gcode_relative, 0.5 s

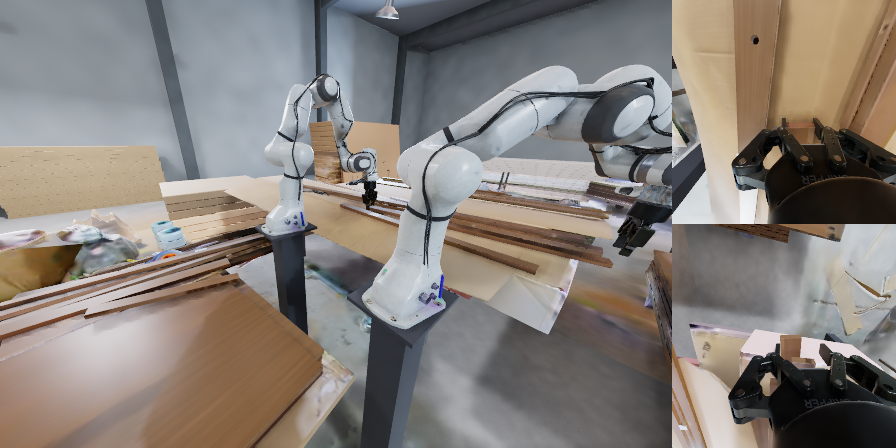R 646 -706 405, -1 10 -100, -99 -15 0, 71. L 498 258 356, 1 -9 -100, 99 15 0, 50. Camera -492 -571 737, 61 71 -36, 76 -65 1

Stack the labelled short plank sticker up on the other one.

T1 G91 G1 X9.4 Y2.1 Z-22.8 A0.0 B0.0 C0.4 S71.8
T2 G91 G1 X0.3 Y-0.7 Z0.0 A0.1 B-0.2 C0.1 S20.1
